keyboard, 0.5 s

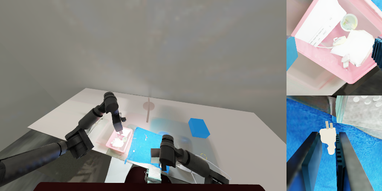R 102 684 136, 0 100 -9, -100 0 1, 14. L -185 556 320, -1 100 0, 39 0 -92, 74. Base. Camera 701, -1 62 78, 100 2 0

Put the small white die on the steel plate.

R> d3 r33 w2 q8 x14
